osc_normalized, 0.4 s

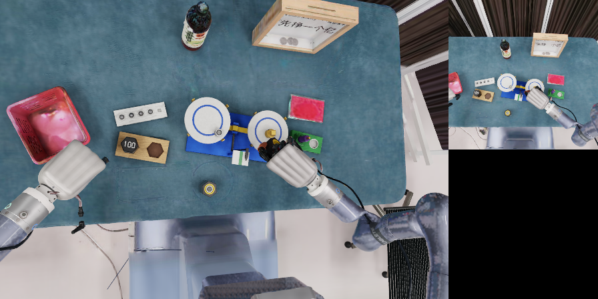R 388 -83 137, 38 12 -92, 36 89 27, 39, tips -14 93 126, -27 132 140, -29 76 89, -43 78 74, -58 79 61. L 335 366 151, -19 -18 -97, 70 -72 0, 27, tips 6 95 120, 26 118 142, 23 80 76, 40 82 68, 57 81 60. Camera 350 246 894, 5 -25 -97, -3 -97 25

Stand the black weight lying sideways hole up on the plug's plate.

[0.222, 0.193, 0.097, -0.191, -0.228, 0.010, 1.00, 0.000, 0.000, 0.000, 0.000, 0.000, 0.000, 0.000, 0.000, 0.000, 0.000, 0.000, 0.000, 0.000, 0.000, 0.000, 0.000, 0.000, 0.000, 0.000, 0.000, 0.000, 0.37, 0.000, 0.000, 0.000, 0.000, 0.000, 0.000, 0.000, 0.000, 0.000, 0.000, 0.000, 0.000, 0.000, 0.000, 0.000]
